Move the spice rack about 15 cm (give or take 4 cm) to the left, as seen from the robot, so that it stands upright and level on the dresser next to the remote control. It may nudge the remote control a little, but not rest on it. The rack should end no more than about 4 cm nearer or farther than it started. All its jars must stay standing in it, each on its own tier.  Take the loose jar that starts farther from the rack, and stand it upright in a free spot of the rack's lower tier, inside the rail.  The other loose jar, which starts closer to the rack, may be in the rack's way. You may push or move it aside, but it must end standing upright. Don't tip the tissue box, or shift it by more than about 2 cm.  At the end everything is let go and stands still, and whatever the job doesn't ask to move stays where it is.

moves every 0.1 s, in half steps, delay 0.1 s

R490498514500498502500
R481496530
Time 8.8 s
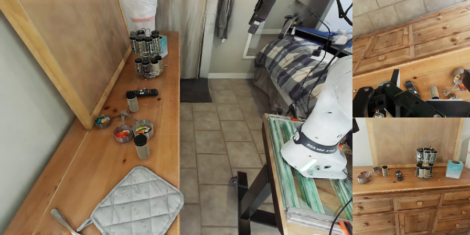C544 R560550401474596507469498405087e677508335

R462490553501494504500
R449486572503490506500
R443482581503488506500
R438484588505486505500
R436484590505486505500
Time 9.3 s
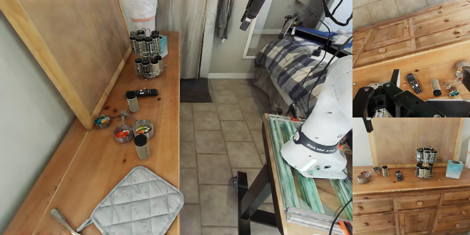C544 R554549409470595506472497404087e673504339

R435484592505486505500
R449484572505490503500
R447486572503490504500
R442486573503488506500
R435486580504488510500
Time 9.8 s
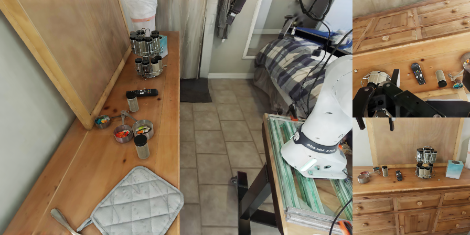C544 R545548423466594507477498403087e663497347

R444488564501490508500
R442490567501490508500
R437492570502488510500
R430492577502488512500
R444492564502490510500
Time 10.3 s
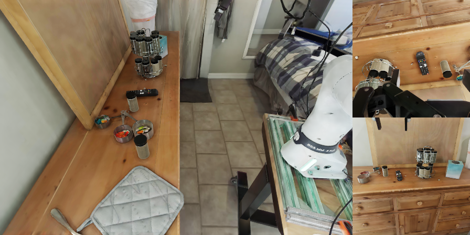C544 R536548434461592506482498402087e654493354

R440494567504490510500
R435496570504490511500
R428496577504488513500
R442496563504490510500
R439500567504492510500
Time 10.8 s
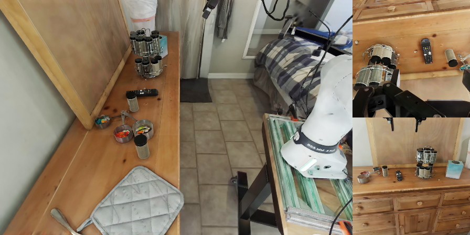C544 R526549445454589504487498401087e644491360

R433500570504490511500
R426502578504490513500
R440500567506492509500
R437504570508492509500
R431504571506492511500
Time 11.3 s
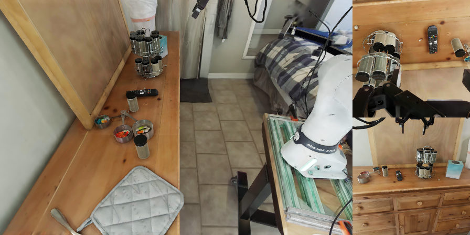C544 R516551455448585502492497400087e630490365

R424506576507490515500
R440504567508492511500
R439510567508492509500
R432510566508492511500
R425512572506490513500
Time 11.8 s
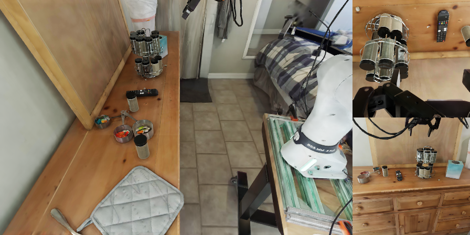C544 R505553466440580501495497400087e613491367

R443512560506492509500
R442516563506490509500
R436518564504490511500
R426518567503488516500
R441516557502490512500
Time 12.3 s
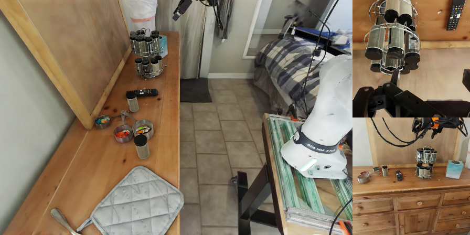C544 R495557475433574500498498400087e596496371

R437520559504490511500
R431520561502490514500
R424518564503488516500
R438514553502488514500
R437518558502488514500
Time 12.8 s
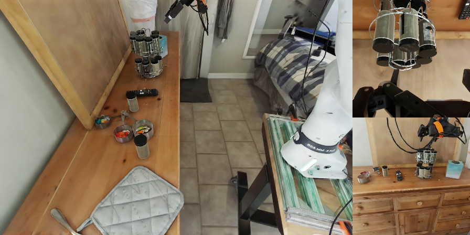C544 R484562485427568498501499400087e585505379

R435516556503488516500
R433514556503490516500
R443512548502490514500
R450510541502490512500
R455506536502490510500
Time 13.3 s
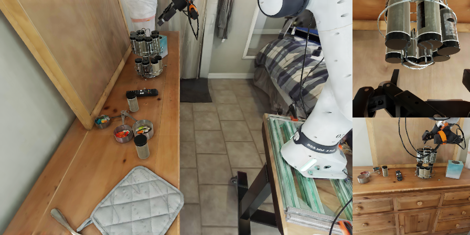C544 R475566494422562496504499400087e578515388

R461502531502492510500
R466500526502492510500
R471498521501492508500
R474496517501492508500
R476496516501492508500
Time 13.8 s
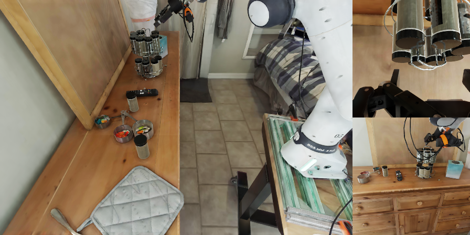C544 R469569498420560495506499400087e576522394

R478496516499494508500
R478496516499494508500
R482496513499494506500
R485494509499494506500
R489494504499494504500
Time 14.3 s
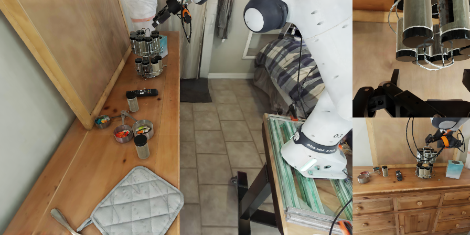C544 R467569501419558494507500400087e575526397

R492492501499496504500
R492490501
R494490501
R496492501
R498496500
